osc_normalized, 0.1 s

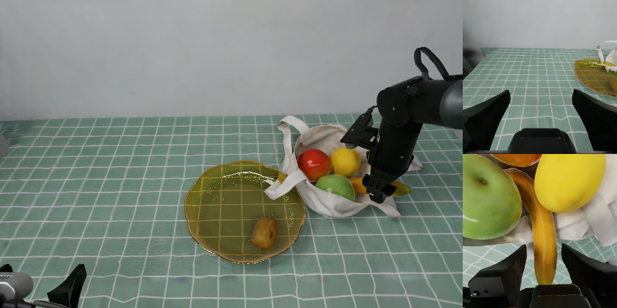R 368 -277 70, 3 -21 -98, 74 -66 16, 55. L 173 287 148, 91 -6 -41, -4 -100 5, 100. Camera 17 25 538, 69 0 -72, -2 -100 -2

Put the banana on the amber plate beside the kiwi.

[-0.002, -0.001, 0.000, 0.000, 0.000, 0.000, -0.09, 0.000, 0.000, 0.000, 0.000, 0.000, 0.000, -1.00]
